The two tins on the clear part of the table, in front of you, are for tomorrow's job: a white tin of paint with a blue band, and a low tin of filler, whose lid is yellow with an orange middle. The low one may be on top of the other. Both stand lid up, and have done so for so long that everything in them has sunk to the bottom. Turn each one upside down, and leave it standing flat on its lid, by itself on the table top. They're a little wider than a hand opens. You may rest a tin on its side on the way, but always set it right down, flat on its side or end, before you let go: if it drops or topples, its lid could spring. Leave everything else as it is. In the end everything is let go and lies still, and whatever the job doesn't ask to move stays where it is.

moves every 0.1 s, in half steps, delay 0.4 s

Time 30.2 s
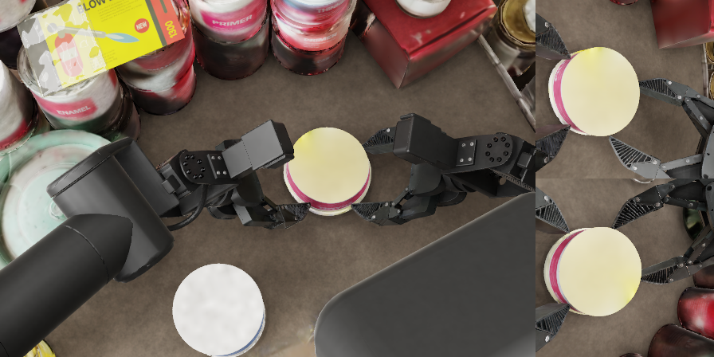C575 R532767324436576512519500598080e635679271 L512766322561576523534500406075e435670247

R493506501 L510512491
R494504499 L511510490
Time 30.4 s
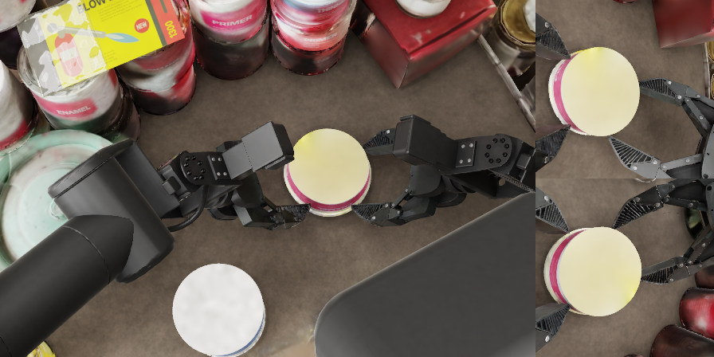C575 R532768324436576512519500598079e635679271 L512767322561576523534500406075e435670247

R494504498 L512506488
R496502498 L512504488
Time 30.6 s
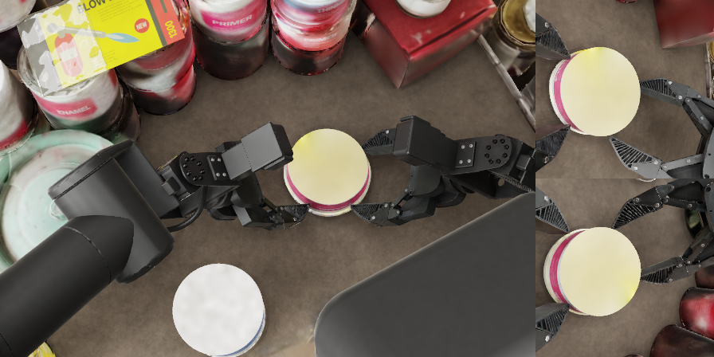C575 R531768324436576512519500598079e635679271 L512768323561576523535501406075e436670247

R496500498 L512504488
R496498500 L512504488
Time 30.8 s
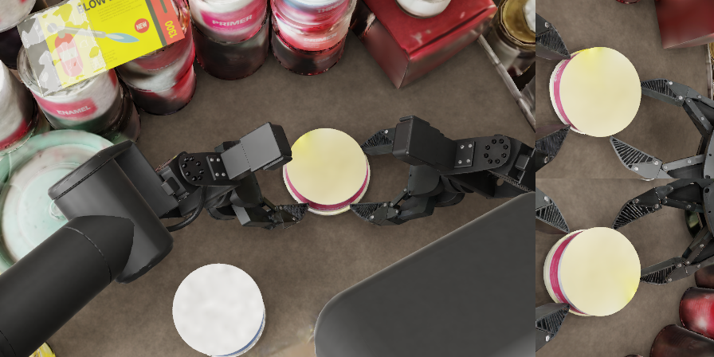C575 R531769325436575513519500598079e634680271 L511768323561576523535501406075e436671247

R496498500 L512502488
R496498500 L512502488
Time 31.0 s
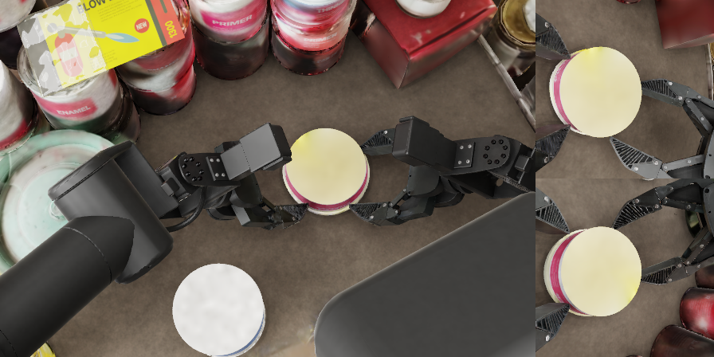C575 R531769325436575512519500598078e634680271 L511768323561576523535501406075e436671247

R496498498 L512502488
R496498498 L512502488
R496498498 L512502488
R496498498 L512502488
R496498498 L512502488
R496498498 L512502488
R496498498 L512502488
R498498504500498500530 L504502491498502499532
R499496506500498500530 L498500495498502499532
R506492507500500500524 L489496500500500500525
R511490505500500500510 L483492504502498501510
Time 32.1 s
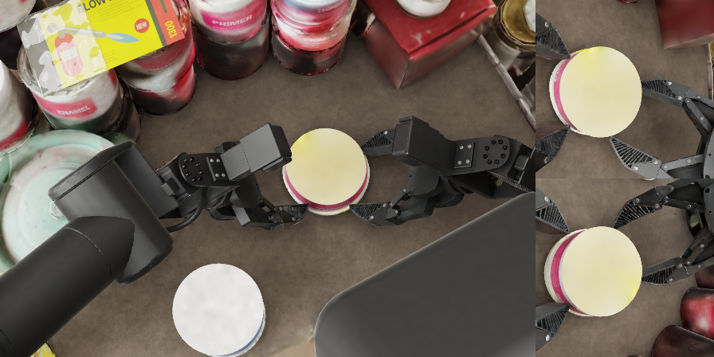C575 R531769325436575512519500598078e634680271 L511769323561576523535501406075e436671247

R510474502 L483472504
R507458499 L487456505
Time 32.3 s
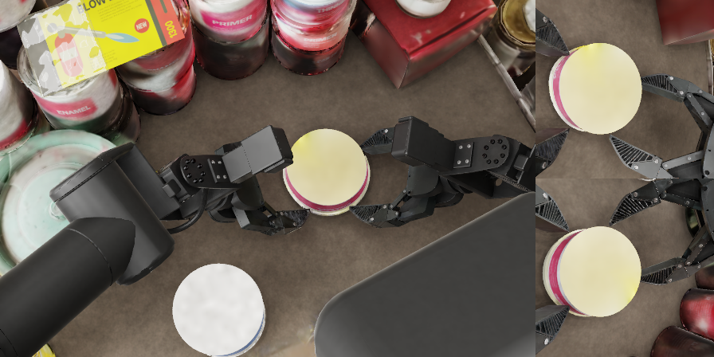C575 R531769325435575512518500598097e634680271 L512769321562576521533500406098e436671247

R509436500 L485432509
R513424501 L482422505
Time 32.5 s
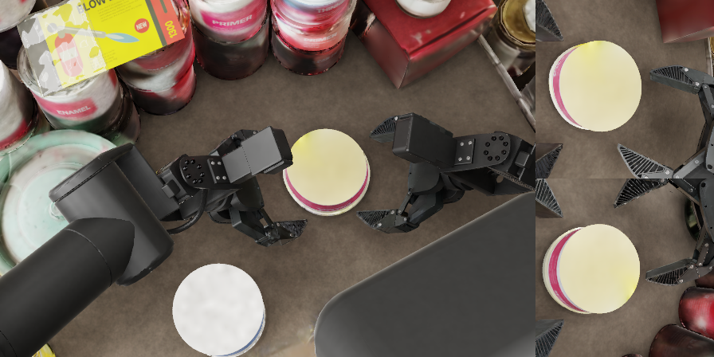C575 R532768326435575512518500598108e635679272 L511768321562576522533500406108e435670247

R521412502 L473408506
R527404503 L469400506
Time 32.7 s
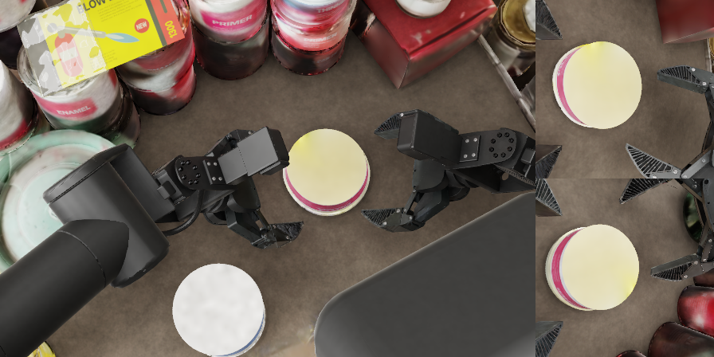C575 R532764325435575512518500598108e637677272 L511764321562576522533500406108e433668246

R535410504 L460404507e463466469
R540418504e537456486 L458412506e469472467
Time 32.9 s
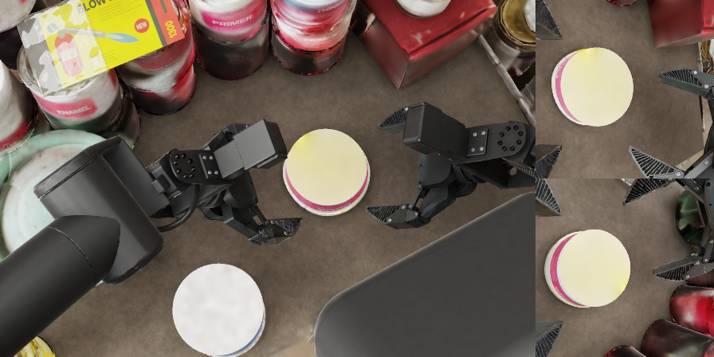C575 R534756325435576512518500598108e640674272 L509757321562576522534500406108e430665245

R528454501e520476485 L472450505
R509486500 L489482506
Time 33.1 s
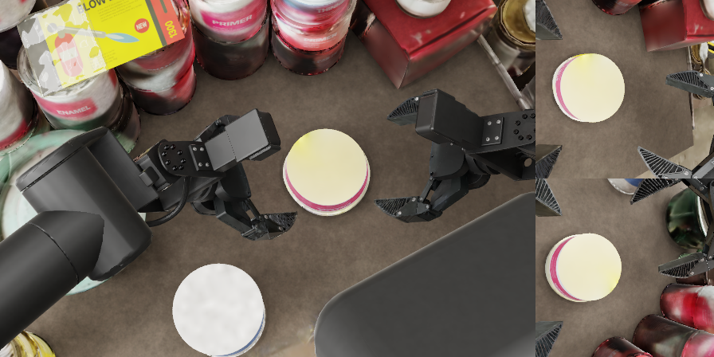C575 R536747326435575511518501598108e644670273 L507748320562576521534499406108e426661243

R502502496 L495496502
R500500496 L495498502
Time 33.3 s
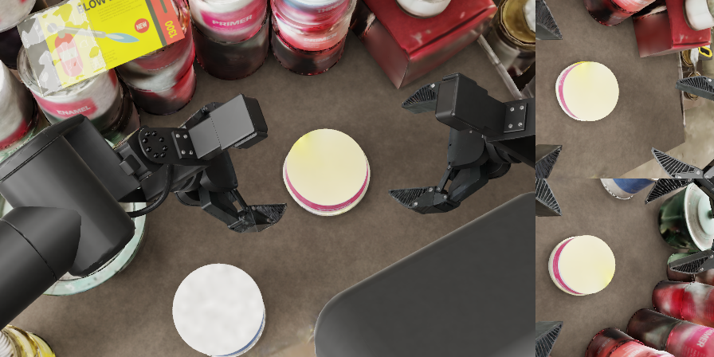C575 R540737327435575512518499598108e648665272 L502738321562576522534500406108e422657240

L495498502
L495498502
